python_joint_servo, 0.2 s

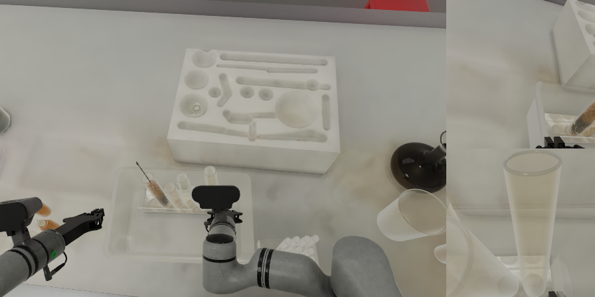R joints 72 129 -146 -60 -155 -71 268, 362 54 29, 47 3 -88, 7 -100 0, 3. L joints 25 -96 77 123 122 68 -187, 295 343 156, 61 -14 -78, 7 -97 22, 5. Camera 149 17 860, 44 7 -90, 11 -99 -2
right.servo_j([1.256, 2.244, -2.540, -1.047, -2.705, -1.239, 4.675])
right.gripper.move(0.003)
left.servo_j([0.430, -1.675, 1.340, 2.147, 2.131, 1.182, -3.272])
left.gripper.move(0.005)

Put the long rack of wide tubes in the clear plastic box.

right.servo_j([1.283, 2.237, -2.578, -1.030, -2.668, -1.211, 4.696])
right.gripper.move(0.000)
